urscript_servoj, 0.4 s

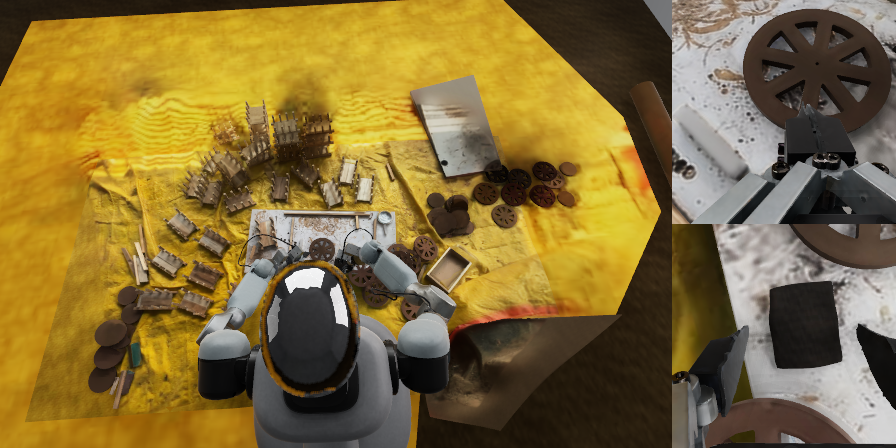R joints -34 69 -25 57 -4 -20 -39, 430 -55 331, 12 43 -90, 96 -28 0, 67. L joints 46 -68 5 -51 -7 -2 31, 483 96 353, 45 -60 -67, -80 -60 0, 0. Camera 1 -37 1809, 40 0 -92, -3 -100 -1
servoj([-0.6020, 1.2005, -0.4394, 0.9877, -0.0777, -0.3410, -0.6792]) # right
rq_move(70) # right
servoj([0.7952, -1.1919, 0.0795, -0.8933, -0.1178, -0.0354, 0.5428]) # left
rq_move(255) # left

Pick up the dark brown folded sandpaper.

servoj([-0.6015, 1.2105, -0.4406, 0.9641, -0.0799, -0.3283, -0.6711]) # right
rq_move(74) # right
